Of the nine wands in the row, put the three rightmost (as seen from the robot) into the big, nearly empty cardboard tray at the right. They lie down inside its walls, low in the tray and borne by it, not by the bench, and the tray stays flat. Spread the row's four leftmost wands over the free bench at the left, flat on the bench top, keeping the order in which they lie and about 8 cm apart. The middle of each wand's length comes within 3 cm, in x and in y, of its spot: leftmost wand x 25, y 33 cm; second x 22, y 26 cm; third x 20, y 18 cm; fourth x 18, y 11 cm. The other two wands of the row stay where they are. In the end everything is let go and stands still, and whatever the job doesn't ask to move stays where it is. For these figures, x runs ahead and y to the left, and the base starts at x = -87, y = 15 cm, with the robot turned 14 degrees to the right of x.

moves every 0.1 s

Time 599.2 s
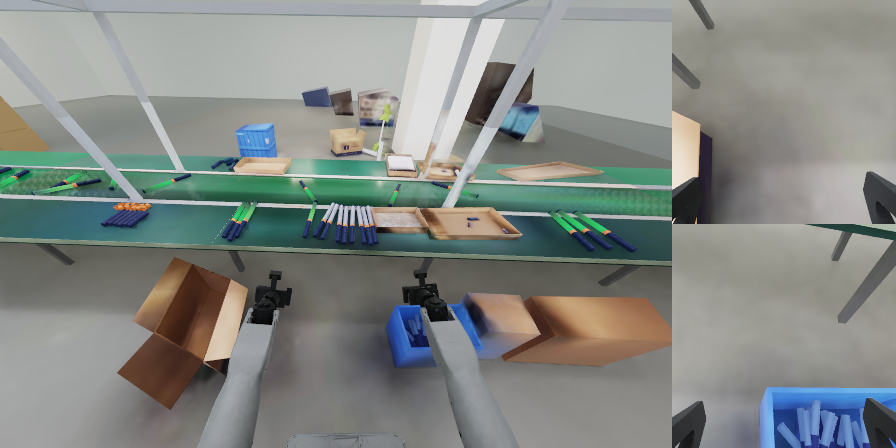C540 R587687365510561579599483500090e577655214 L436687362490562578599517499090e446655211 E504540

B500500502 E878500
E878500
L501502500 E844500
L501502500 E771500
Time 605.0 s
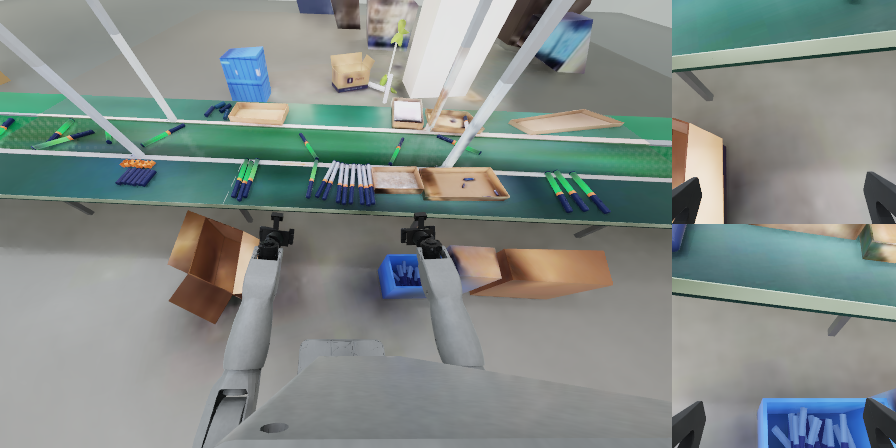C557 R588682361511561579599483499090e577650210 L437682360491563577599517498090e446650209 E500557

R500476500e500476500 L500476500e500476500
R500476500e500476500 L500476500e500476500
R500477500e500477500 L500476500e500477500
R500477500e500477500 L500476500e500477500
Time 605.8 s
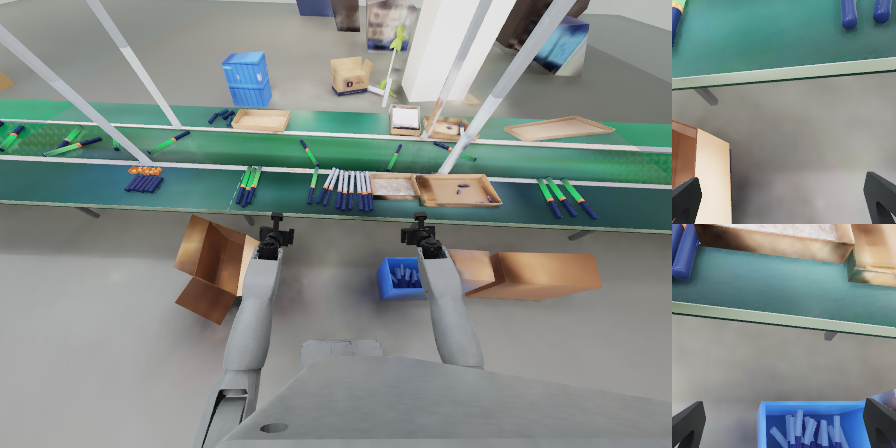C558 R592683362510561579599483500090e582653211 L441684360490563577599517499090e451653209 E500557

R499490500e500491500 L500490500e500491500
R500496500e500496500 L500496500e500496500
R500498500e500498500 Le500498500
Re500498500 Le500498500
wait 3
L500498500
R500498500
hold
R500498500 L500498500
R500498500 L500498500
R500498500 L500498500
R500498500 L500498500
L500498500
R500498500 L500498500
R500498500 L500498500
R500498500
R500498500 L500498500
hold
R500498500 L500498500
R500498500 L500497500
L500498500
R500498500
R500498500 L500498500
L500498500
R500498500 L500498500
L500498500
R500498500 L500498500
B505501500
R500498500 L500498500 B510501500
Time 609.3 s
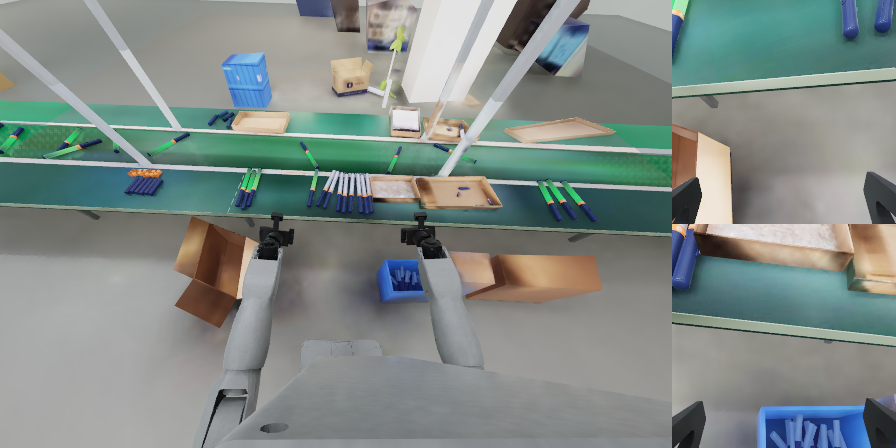C557 R589683362511561579599483499090e579652211 L438684360491563577599517498090e447652210 E500557

R500498500 L500498500 B520504499
R500498500 L500498500 B520504500
R500498500 L500497500 B520504500
R500498500 L500498500 B520504499
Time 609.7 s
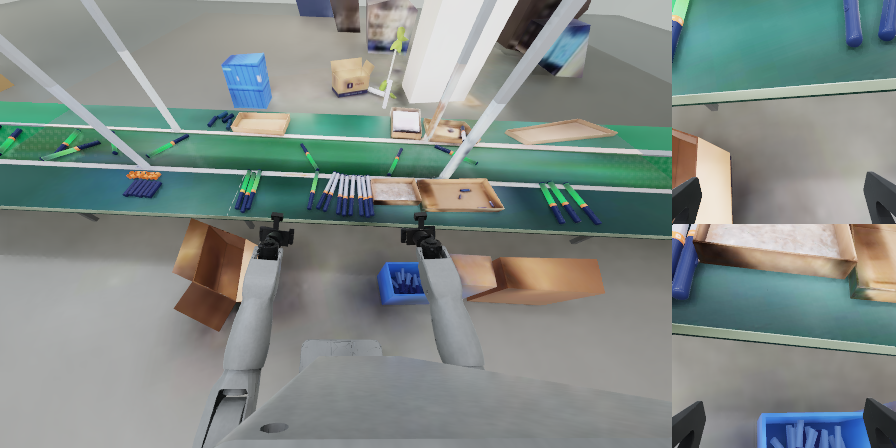C557 R594684363511561579599483500090e584652212 L443684361491563577599517498090e453652210 E500557

R500498500 B520503499
R500498500 B520503499
R500498500 L500498500 B520503500
R500498500 L500498500 B520504500
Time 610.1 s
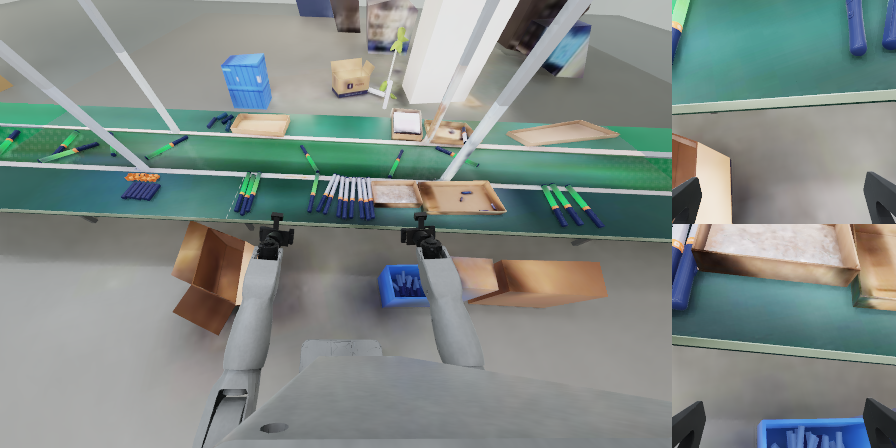C557 R589686358510561579599483500090e580655207 L439687356490563577599517499090e448655205 E500557

R500498500 L500498500 B520504499
R500498500 L500498500 B520504499
R500498500 L500498500 B520504499
R500498500 L500498500 B520504499
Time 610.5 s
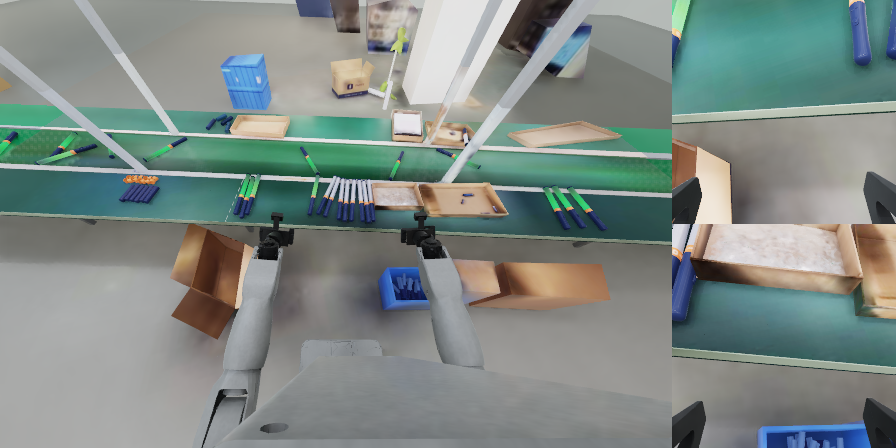C557 R592682364510561579599483500090e583651213 L442683361490563577599517499090e451651211 E500557

R500498500 L500498500 B520504499
R500498500 L500498500 B520504499
R500498500 L500498500 B520503499
R500498500 L500498500 B520503499
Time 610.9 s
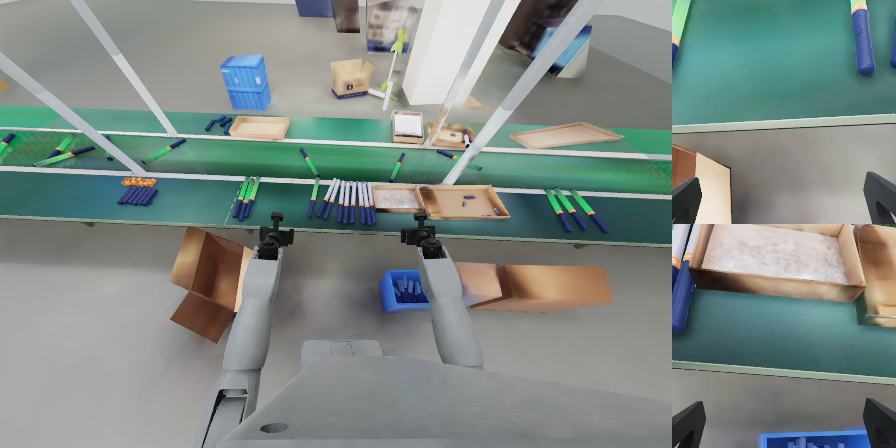C557 R590681362511561579599483499090e579650212 L439681361491563577599517498090e448649210 E500557

R500498500 L500498500 B520503499
R500498500 L500498500 B520504499
R500498500 L500498500 B520504499
R500498500 L500498500 B520504499
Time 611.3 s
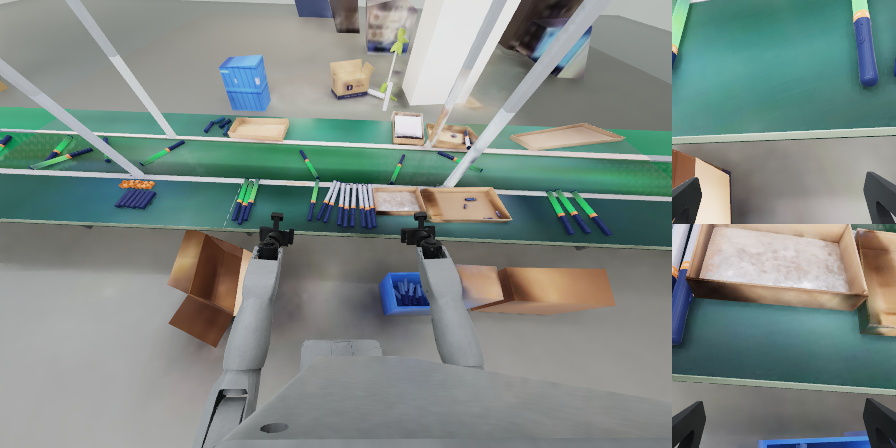C558 R586681362511561579599483499090e574650211 L435682361491563577599517498090e443650210 E500557

R500498500 L500498500 B520504499
R500498500 L500498500 B520504499
R500498500 L500498500 B520504499
R500498500 L500498500 B520503499
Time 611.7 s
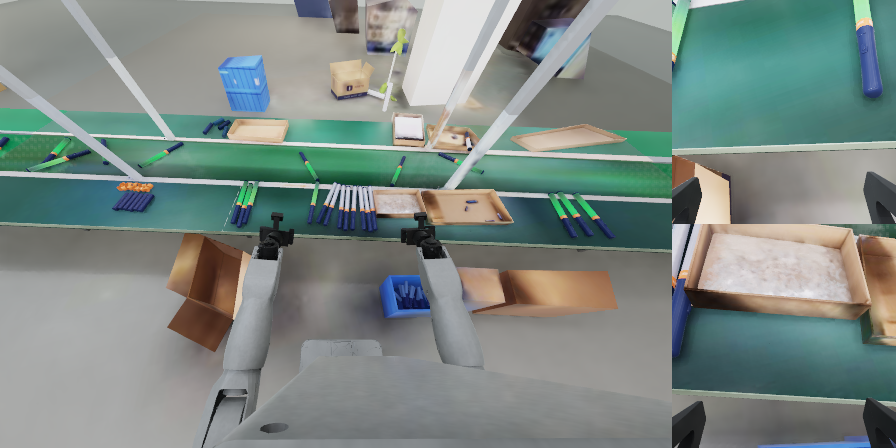C558 R589680358511561579599483499090e578649208 L438680357491563577599517498090e447649206 E500557

R500498500 L500498500 B520503499
R500498500 L500498500 B520503499
R500498500 L500498500 B520504499
R500498500 L500498500 B520504499
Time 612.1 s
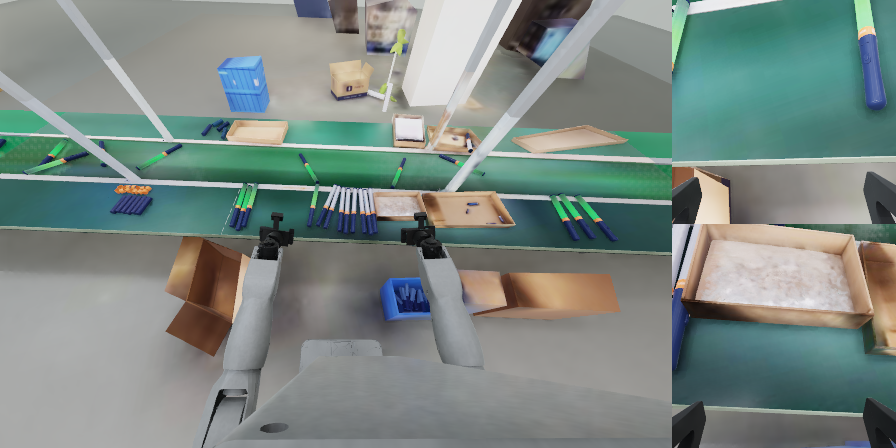C557 R593686362512561578599483498090e581655211 L442687361491563577599517497090e450655211 E500557

R500498500 B520504499
R500498500 L500498500 B519504499
R500498500 L500498500 B519504499
R500498500 L500498500 B519504499
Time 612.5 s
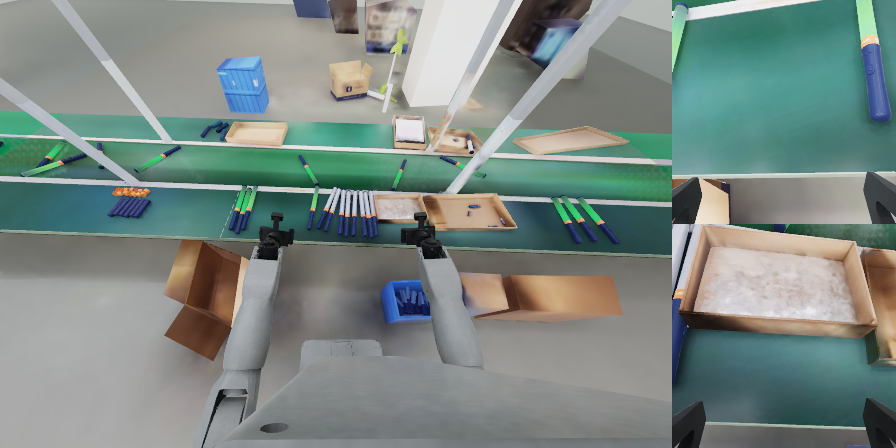C557 R589683367510561579599483500090e579652217 L438684365490563577599517499090e448652214 E500557

R500498500 L500498500 B520503499
R500498500 L500498500 B520503499
R500498500 L500498500 B520503499
L500498500 B520504499
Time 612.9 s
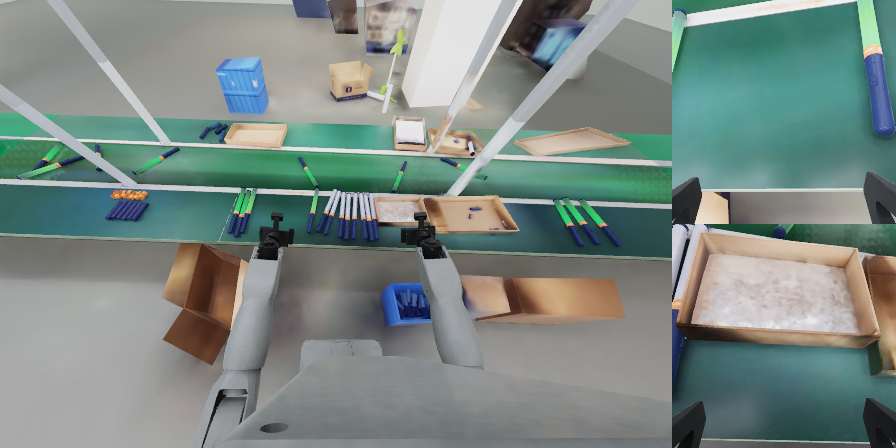C558 R588686357512561578599483498090e576655207 L437687357491563577599517497090e445655206 E500557

R500498500 L500498500 B520504499
R500498500 L500498500 B520504499
R500498500 L500498500 B520504499
R500498500 L500498500 B520504499
